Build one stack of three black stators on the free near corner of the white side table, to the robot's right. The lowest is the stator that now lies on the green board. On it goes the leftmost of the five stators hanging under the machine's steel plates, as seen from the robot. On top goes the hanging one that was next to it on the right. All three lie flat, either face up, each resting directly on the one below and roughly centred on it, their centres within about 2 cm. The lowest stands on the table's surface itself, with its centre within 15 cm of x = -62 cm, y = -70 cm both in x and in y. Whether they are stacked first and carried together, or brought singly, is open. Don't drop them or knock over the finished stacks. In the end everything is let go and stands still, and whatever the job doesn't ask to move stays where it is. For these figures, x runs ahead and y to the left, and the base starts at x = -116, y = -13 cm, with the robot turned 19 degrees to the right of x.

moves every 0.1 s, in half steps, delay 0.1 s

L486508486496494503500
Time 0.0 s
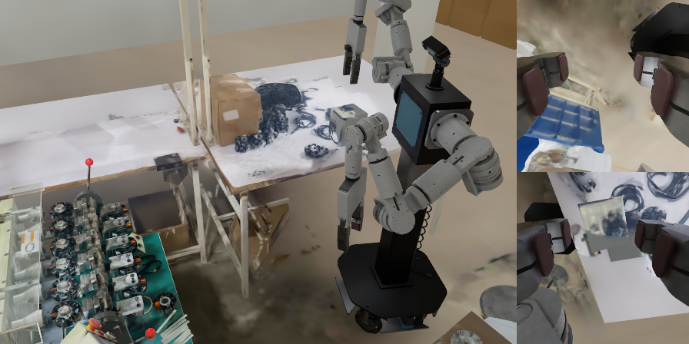C534 R615729805498600500489499599101e679649850 L581783563509599506557490582102e612740537 E500536

L477522475494488503500
L457538455487478508500e528494451
L439548434482470512500e533496446
L428556409478466517500
L417562403475462521500
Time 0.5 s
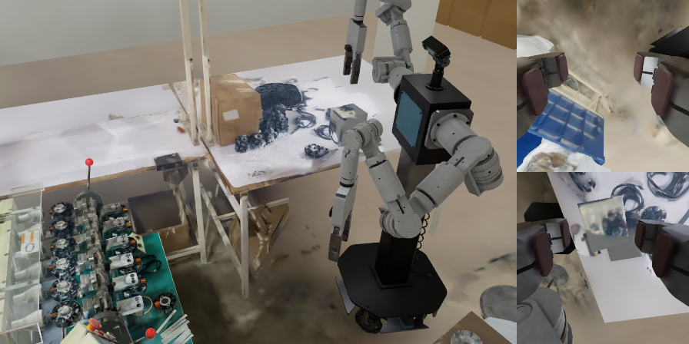C534 R615729805498600501489499599101e679649850 L567790553498600496542505591102e616741531 E500536

L418564397475462525500
L420564394475464527500
L424560390476466529500
L424558390478466534500
L427556387477468538500
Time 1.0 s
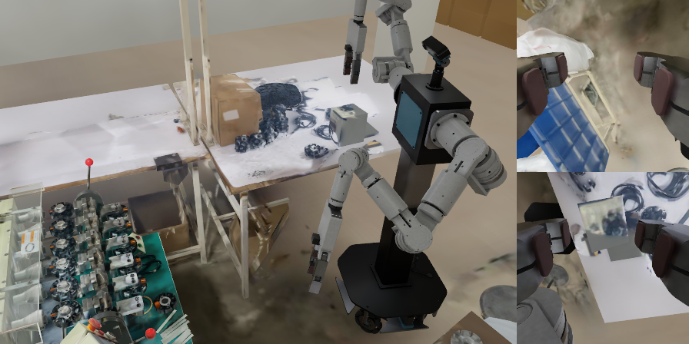C534 R615729805498600500489499599101e679649850 L542803526475592470505532595102e626750524 E500536

L429554385479470540500
L437550382480472546500
L444548381480474550500
L469546386482478552500e617578484
L488538394483482556500e632574488
